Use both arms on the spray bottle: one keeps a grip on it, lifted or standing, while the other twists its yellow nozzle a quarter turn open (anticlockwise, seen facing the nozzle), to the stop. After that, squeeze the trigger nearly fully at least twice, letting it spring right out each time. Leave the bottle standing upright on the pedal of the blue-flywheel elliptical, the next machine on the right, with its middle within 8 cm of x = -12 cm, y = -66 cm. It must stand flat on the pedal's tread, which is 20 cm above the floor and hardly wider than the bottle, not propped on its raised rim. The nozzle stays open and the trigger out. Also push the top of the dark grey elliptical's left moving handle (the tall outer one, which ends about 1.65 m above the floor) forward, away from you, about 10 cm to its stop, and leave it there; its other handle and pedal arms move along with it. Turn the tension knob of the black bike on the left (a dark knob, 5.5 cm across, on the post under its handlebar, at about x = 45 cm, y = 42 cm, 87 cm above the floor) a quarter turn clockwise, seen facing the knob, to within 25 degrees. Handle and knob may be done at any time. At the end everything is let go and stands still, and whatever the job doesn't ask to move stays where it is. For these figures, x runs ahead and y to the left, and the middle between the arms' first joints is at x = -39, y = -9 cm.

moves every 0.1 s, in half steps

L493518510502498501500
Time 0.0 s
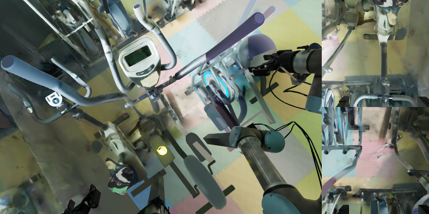C579 R603665332470587539420499440087 L425663201473587541419502442087

L487538520503496499500
L475574538506492502500
L462606554509488501500
L449638570512482501500
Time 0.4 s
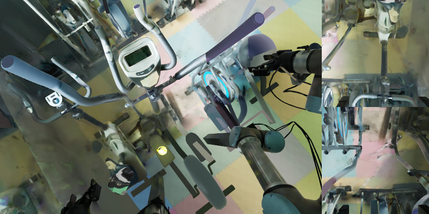C579 R603665332470587539420499440087 L423671205472586542420503439087

L441662581512480501500
L436678590514478500500
L434688593514478500500
L433692595516476501500
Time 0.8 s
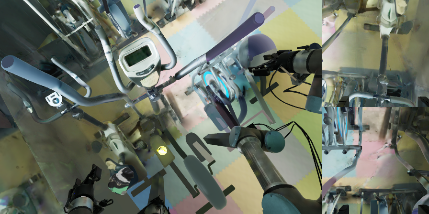C579 R603665332470587539420499440087 L415691216468584544426507433087

L431694593516476501500
L431696593516476501500
L431696593516476501500
L428692594516476501500
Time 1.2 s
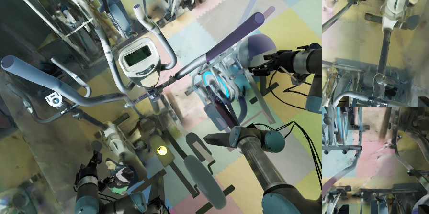C579 R603665332470587539420499440087 L407714229463581546433511427087

L424690596518476502500
L418686599518476502500
L413682603519476503500
L406678606521476504500
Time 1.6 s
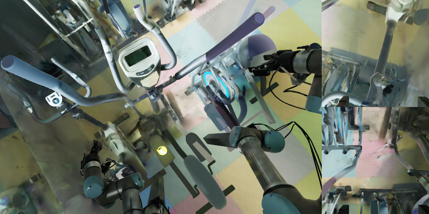C579 R603665332470587539420499440087 L397737241458577548440517422087

L398672610524474504500
L392666613524474504500
L387662617527474503500
L383658619527474503500
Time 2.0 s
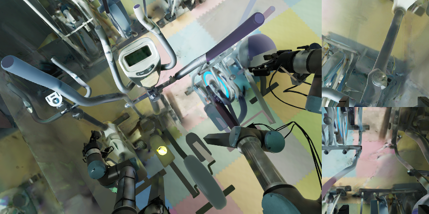C579 R603665332470587539420499440087 L385756255451571551448524418087

L380656620528474504500
L377654620528474504500
L377652620527474506500
L384642613526476505500
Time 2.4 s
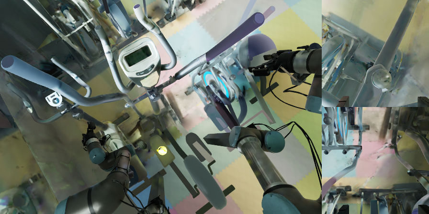C579 R603665332470587539420499440087 L370774270445564553457533416087

L390634605524476504500
L409610586521480504500
L425590570517484504500
L450562546511490502500
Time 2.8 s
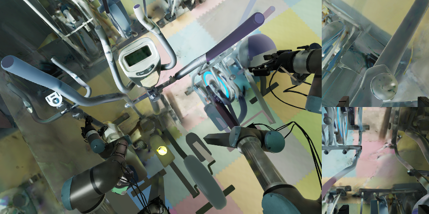C579 R603665332470587539420499440087 L359788282439558554463539416087

L468538527506494502500
L481522514
L489512505
L494506501
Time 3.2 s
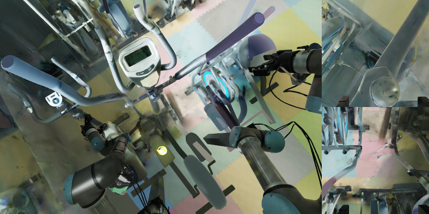C579 R603665332470587539420499440087 L356792284438557554465541416087

L497504501
hold
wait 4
L483504511
L467510521
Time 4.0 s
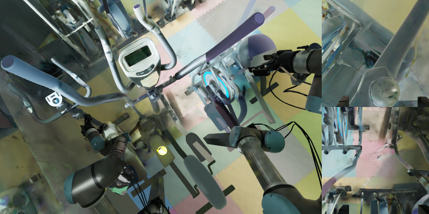C579 R603665332470587539420499440087 L355792285437557554465541416087

L450528536
L439544548
L437550552
L440552551
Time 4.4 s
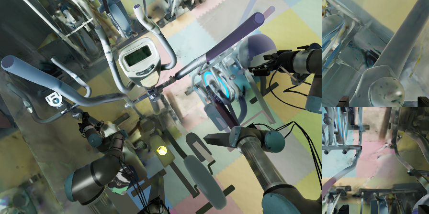C579 R603665332470587539420499440087 L349796290437557554465541416087

L452544540
L462534532
L479522524
L490510522
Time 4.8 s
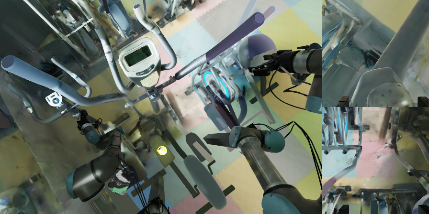C579 R603665332470587539420499440087 L344801294437557554465541416087

L498502521
L504496519
L506496516
L506496513
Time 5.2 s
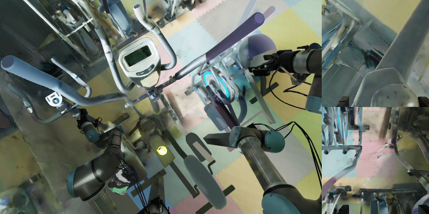C579 R603665332470587539420499440087 L343801296437557553465541416087

L506498509
L503498507
L504498505
L502498504
L502498504
L502498504
L504498505497504505500
L506498506492510509500
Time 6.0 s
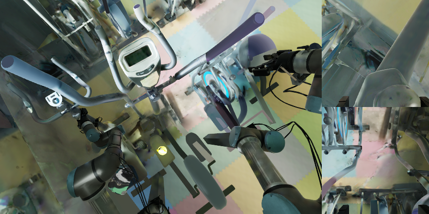C579 R603665332470587539420499440087 L344801296437557553465541416087

L508502506477522521500
L511504505465534532500
L511506505454544541500
L512508503447550547500
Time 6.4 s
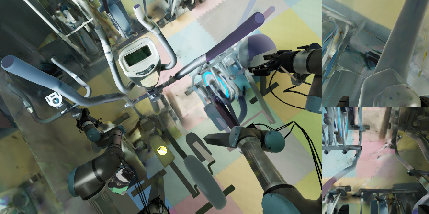C579 R603665332470587539420499440087 L344802296437557553451524416088

L513510502444554549500
L514512500442556551500
L513512499441556550500
L512514496440556551500
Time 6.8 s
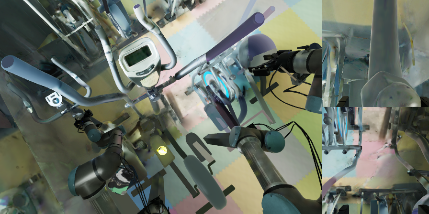C579 R603665332470587539420499440087 L345803296437557553432493427088

L512514496440556551500
L511516495440556551500
L510516492440556551500
L508516491440556551500
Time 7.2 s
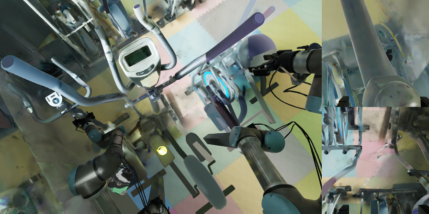C579 R603665332470587539420499440087 L345804295437557553423461450087

L507516490440556551500
L505516489440556551500
L503516488448548542500
L502514489455540535500
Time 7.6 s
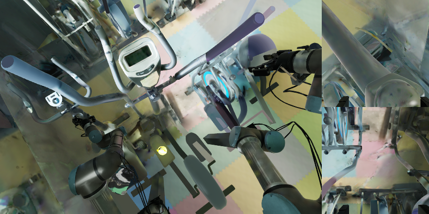C579 R603665332470587539420499440087 L346805294437556554426436480087

L502512489470528523500
L503512492481518514500
L502510494490510508500
L503510495493504503500
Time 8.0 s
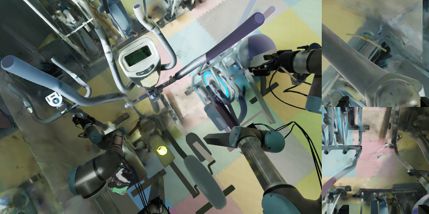C579 R603665332470587539420499440087 L346805294437556554430429492087

L503510495
L503510495
L503510495
L503510495
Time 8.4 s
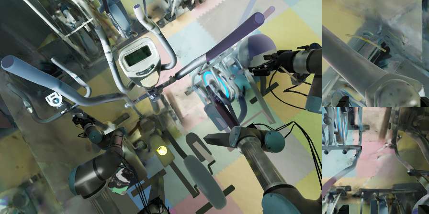C579 R603665332470587539420499440087 L346805294437556554430429493087

R502514501498498499468 L498504496
R503528502498496496468 L493498496
R506558506493494493468 L491492492
R509582508491492489490 L489486491
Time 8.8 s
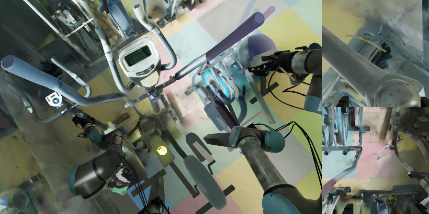C579 R603668333471588537421500439071 L345805293437557554430429494087

R511608512487488487478 L504474479
R513626513486486486493 L518462469
R514638514484484485500 L547444447
R514646514484484485500 L570426431
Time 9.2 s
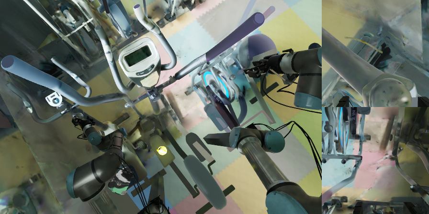C579 R605681334474591531424500435056 L348801290438557553430429494087

R514650514485484483500 L604416415501498496500
R514652514483484482500 L629412403500494493500
R514652514483484482500 L659434404498486482500
R516652513483484482500 L681456408495480471500
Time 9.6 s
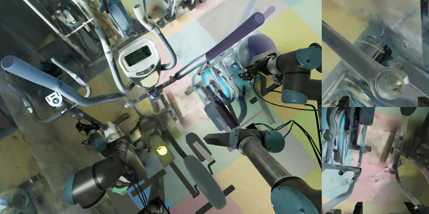C579 R606699336479595523428501430056 L362792280439559552428431493087

R516652513483484482500 L696484418495472461500
R516652513483482482500 L706504425492468454500
R515652510485482483500 L709516430493464450500
R513652509484480485500 L712524434491462448500
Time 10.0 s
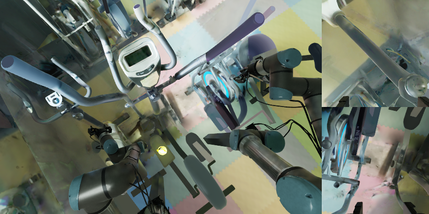C579 R608717338485598515434502425056 L387791272445572543417446485087

R513652506486478486500 L713528435491462448500
R512652503487478487500 L713532435491460448500
R512652501489476488500 L712540434491460448500
R511652498491474489500 L710548433491458448500
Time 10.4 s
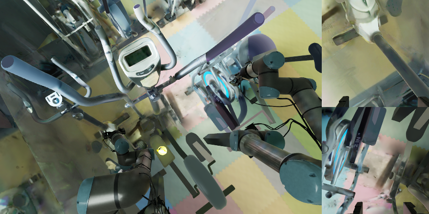C579 R610736339489599509441501419056 L413795265456584532411464472087

R511652495492472490500 L706560432492456451462
R510650492492470490500 L702570430492454451462
R509650489494468491500 L697584431491450456462
R509650487496468492500 L691594429490448457490
